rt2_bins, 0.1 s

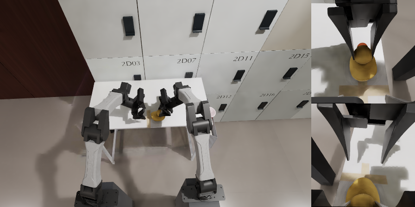R 454 -74 52, -6 84 -53, 100 7 -1, 38. L 453 26 64, -2 -79 -62, -100 1 2, 74. Camera -123 -47 987, 57 0 -82, -4 -100 -3

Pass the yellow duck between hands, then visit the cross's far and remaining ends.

0 128 130 136 129 126 125 255 128 128 128 128 128 128 0
